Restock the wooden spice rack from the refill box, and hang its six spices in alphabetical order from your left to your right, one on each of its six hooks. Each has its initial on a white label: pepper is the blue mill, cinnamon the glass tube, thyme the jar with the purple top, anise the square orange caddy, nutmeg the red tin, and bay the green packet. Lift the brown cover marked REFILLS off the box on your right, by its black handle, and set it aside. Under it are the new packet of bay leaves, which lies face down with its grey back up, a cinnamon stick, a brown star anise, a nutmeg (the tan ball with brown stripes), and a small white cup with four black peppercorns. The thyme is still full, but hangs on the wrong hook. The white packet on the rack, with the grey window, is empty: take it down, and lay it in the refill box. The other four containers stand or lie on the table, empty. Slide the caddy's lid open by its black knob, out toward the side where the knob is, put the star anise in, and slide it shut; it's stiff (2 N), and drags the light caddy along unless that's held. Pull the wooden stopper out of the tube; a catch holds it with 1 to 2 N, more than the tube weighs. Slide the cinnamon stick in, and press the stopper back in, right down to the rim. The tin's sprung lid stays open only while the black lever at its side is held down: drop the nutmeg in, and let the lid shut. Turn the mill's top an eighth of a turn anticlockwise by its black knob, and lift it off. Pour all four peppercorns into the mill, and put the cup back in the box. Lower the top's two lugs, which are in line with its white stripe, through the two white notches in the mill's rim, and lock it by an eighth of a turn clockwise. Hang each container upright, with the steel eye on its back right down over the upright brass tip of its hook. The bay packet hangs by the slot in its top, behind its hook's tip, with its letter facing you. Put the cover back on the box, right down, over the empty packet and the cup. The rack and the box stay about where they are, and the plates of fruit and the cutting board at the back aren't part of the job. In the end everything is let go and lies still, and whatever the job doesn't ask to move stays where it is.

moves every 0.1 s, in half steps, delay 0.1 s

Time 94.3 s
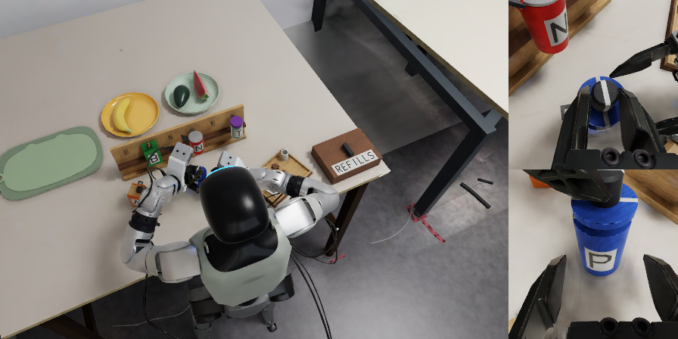C557 R462766408409538520522502598064e544738379 L457754410541559570586500449021e423741342

L506480507508504497490
L506478507508504497490
L506478507508502497490
L508480507508502497490
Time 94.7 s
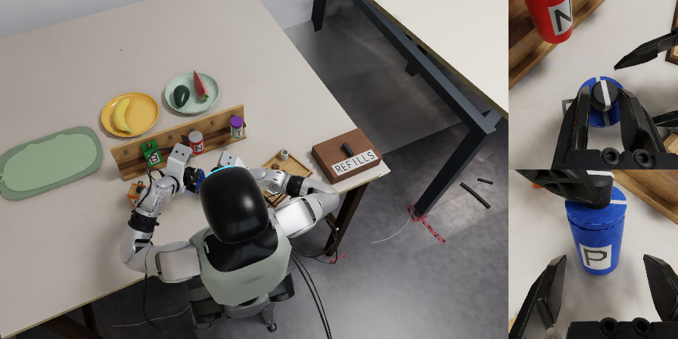C557 R462766408409538520522502598064e544738379 L456754409540560569586500449021e423741342

L508482507508502497490
L507484505507502499490
L506490502
L504494501
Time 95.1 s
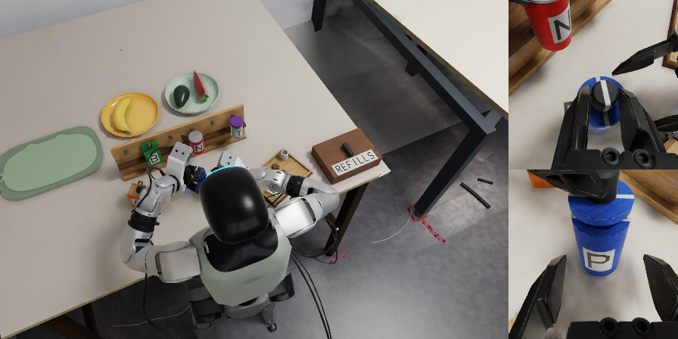C557 R462766408409538520522502598064e544738379 L456753410541558570586500449021e423740342

hold
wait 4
L500502500
L498506499
L498508499
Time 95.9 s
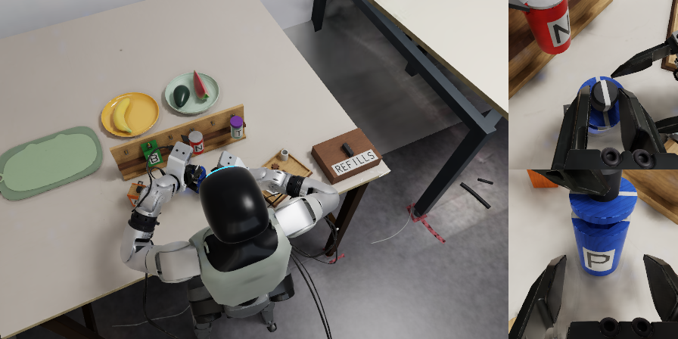C557 R462766408409538520522502598064e544738379 L457752410542557571586501449021e423741342

L499514497
L497516497
L494512498
L494510498
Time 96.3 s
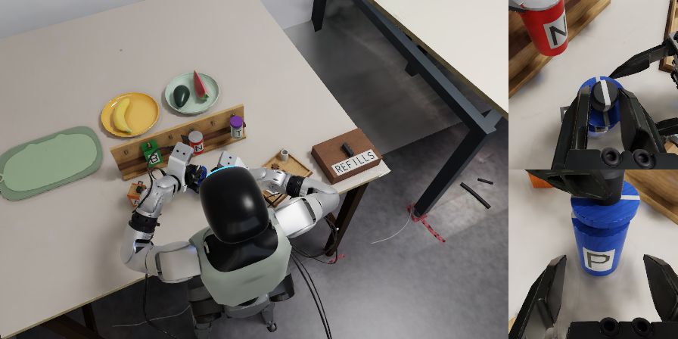C557 R462766408409538520522502598064e544738379 L458752410543556571585500448021e423741342

L494510498
L494510498
L494510498
L494508498
L496506499
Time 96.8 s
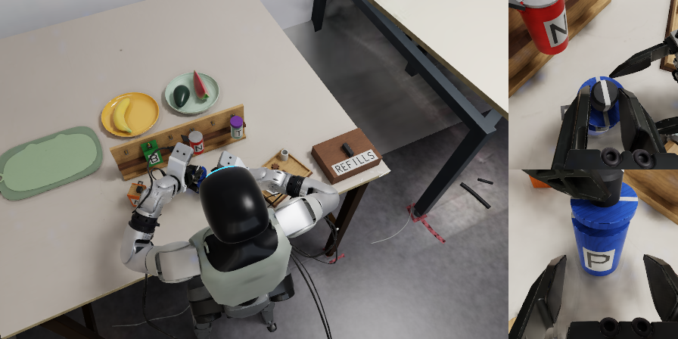C557 R462766408409538520522502598064e544738379 L457753410543557571586500448021e423741342

L498504499
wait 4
L498498499
L496494499
L497494497
L496494499
L501492503
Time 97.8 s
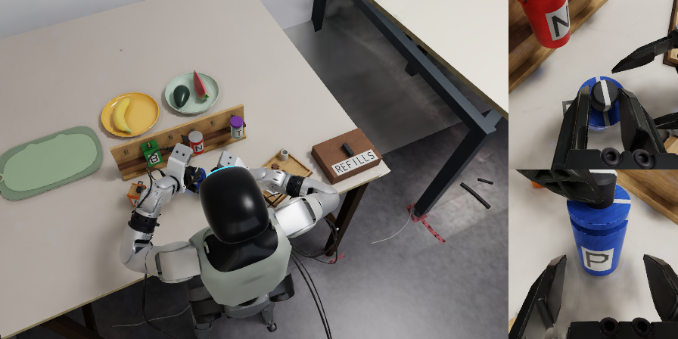C557 R462766408409538520522502598064e544738379 L456754410541559570586500449021e423741341

L501494503
L501498503
L501500503
hold
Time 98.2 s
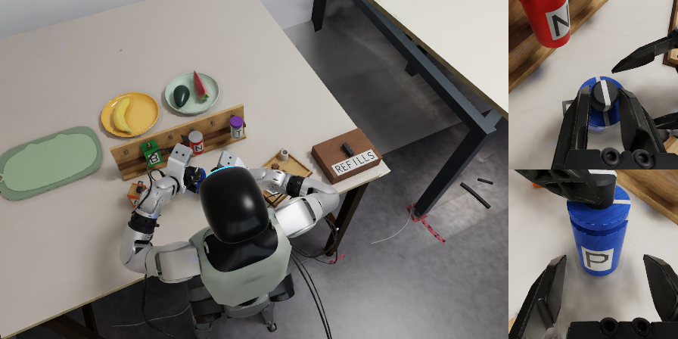C557 R462766408409538520522502598064e544738379 L456754410542558570586500449021e423741341

L501496503
L501496503
L501496503
L501496503
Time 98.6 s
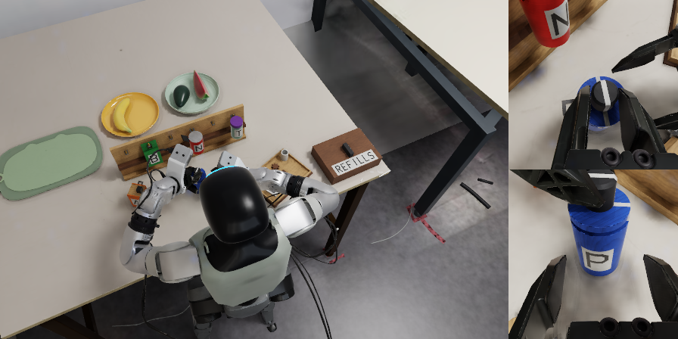C557 R462766408409538520522502598064e544738379 L456754410542558570586500449021e423741341

L501496503
hold
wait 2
R478510502
R457518504
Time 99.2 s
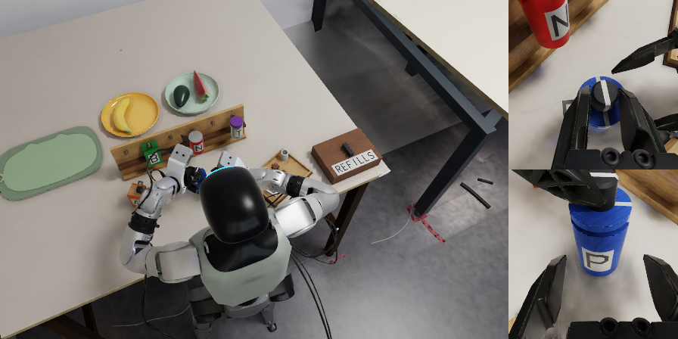C557 R462766408409538520522502598064e544738379 L457754410542558570586500448021e423741341

R454526507 L500504500
R465530507500500496500 L500510500
R481522505 L503510499
R493514501 L501508498
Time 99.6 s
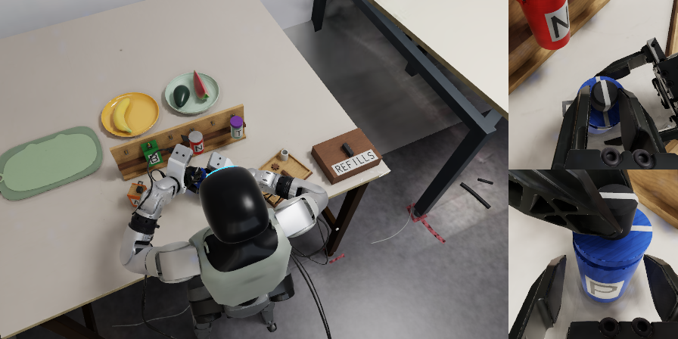C557 R454767408409536519521502598064e537741381 L457754410542557571586500448021e423741341

R498506499500498500460 L501506498
R496502499500498500460 L501504498
R497502497500500500460 L501504498
R497502497500500500460 L501504498
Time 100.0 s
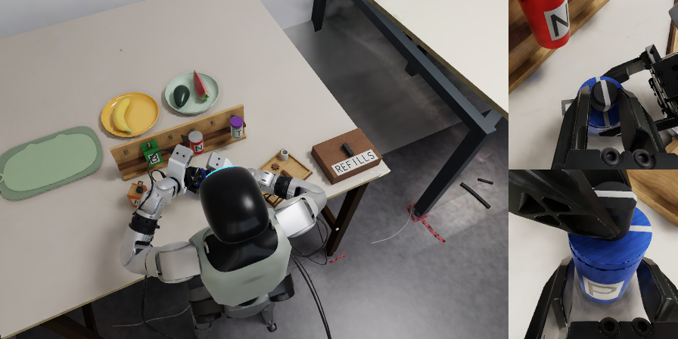C557 R454769409409537519521502598048e536742381 L457755410542557571586501449021e423741340

R497502497500498500460 L501504498
R497502497500498500460
hold
hold
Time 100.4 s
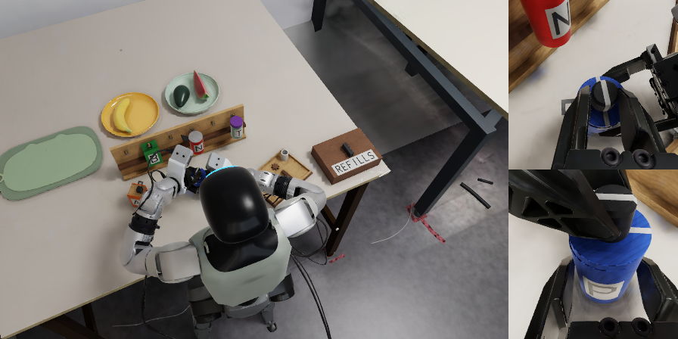C557 R454769409409537519521502598048e536742381 L456755410541557571586501449021e423741340

L503500499498510499490
L503500497498518499490
L503502497498532499490
L505500498500540500490
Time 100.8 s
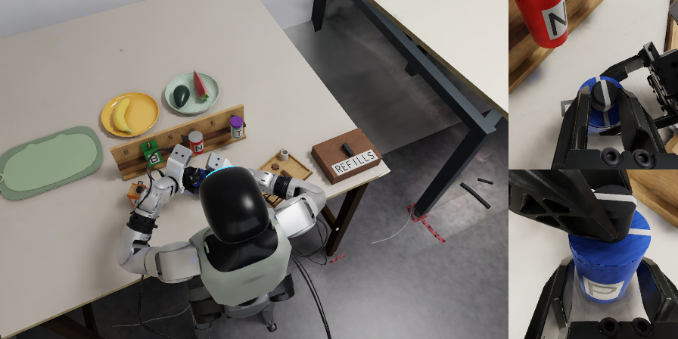C557 R453769409409537519521501598048e536742381 L456755410546557568582500443021e421739340

L505500498500546500490
L505500498500546500490
L505500498501548498490
L503500497501546498490
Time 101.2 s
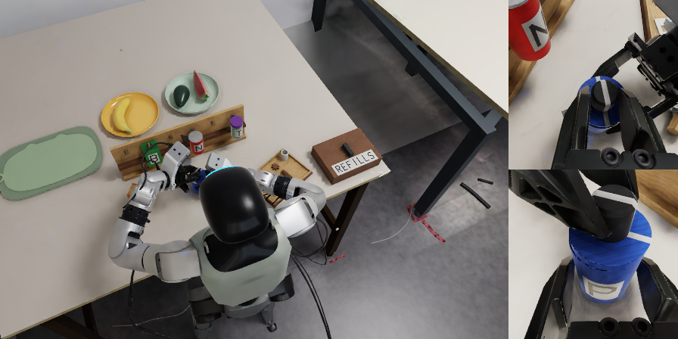C557 R453769409409537519521501598048e536742381 L456755410562557553565500424021e418734342

L503500499500546500490
L503500499500546500490
L501502498500542500490
L501500498500540500490
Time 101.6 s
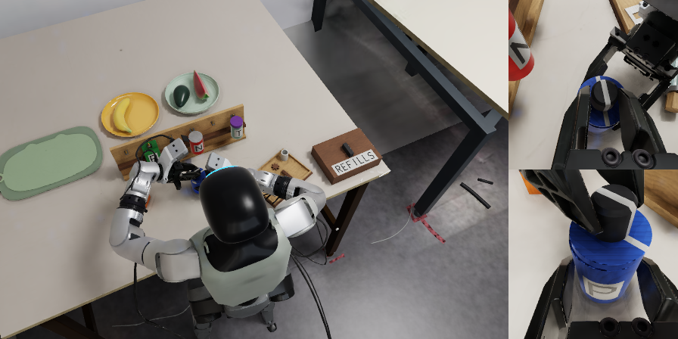C557 R453769409409537519521501598048e536742381 L457755409574557536544500410021e419731347

L501500498500530500490
L501500498500522500490
L502500501500512500490
hold
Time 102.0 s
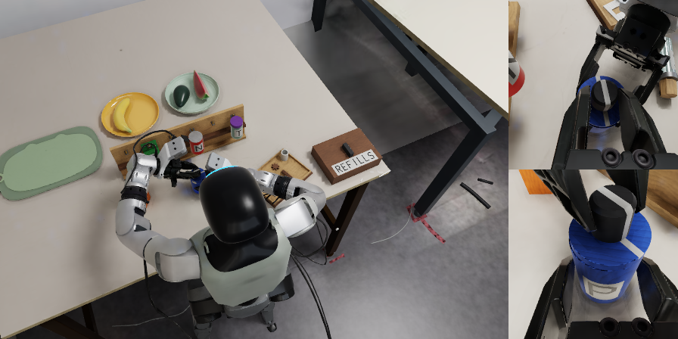C557 R453769409409537519521501598048e536742381 L457755409580557520524500403021e422729353

hold
L504498501
L504498501
L504498501
hold
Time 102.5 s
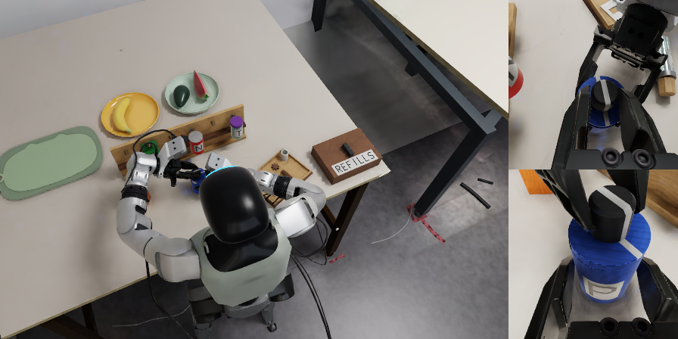C557 R453769409409537519521502598048e536742381 L457755409580557519523500403021e423729354

hold
L502498501502500501517
L502498501503500499517
L502498501503500499514
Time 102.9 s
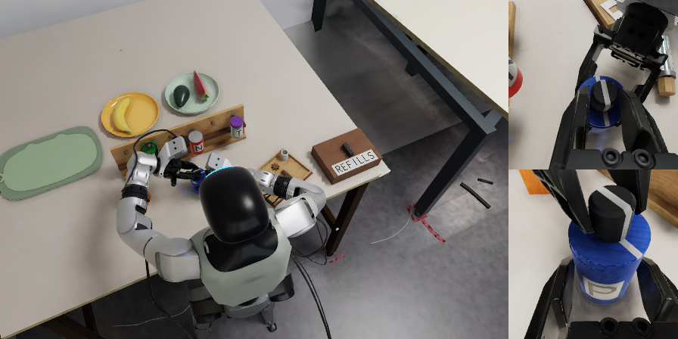C557 R453769409409537519521502598048e536742381 L457756409580557518523499403023e423729354

L497496503
L495496502
L496496500
L497496501
